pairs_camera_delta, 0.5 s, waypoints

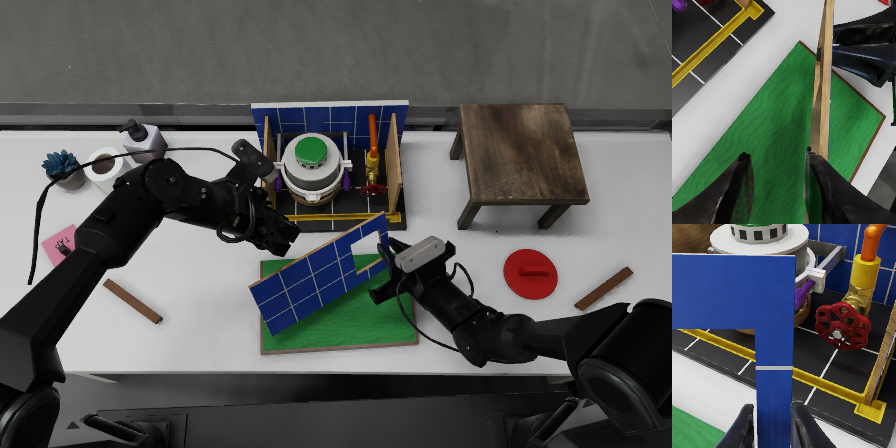R 88 39 797, -52 -54 66, 84 -46 28, 15. L -73 3 698, 59 19 78, 61 54 -59, 25. Camera 849, 0 -42 -91

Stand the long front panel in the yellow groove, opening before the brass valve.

R: position x=-1 y=-7 z=-7 rotation rx=+1.8 ry=-1.2 rz=+0.9 grip=-15 | L: position x=+27 y=+8 z=-14 rotation rx=-0.5 ry=+4.6 rz=+2.7 grip=+1
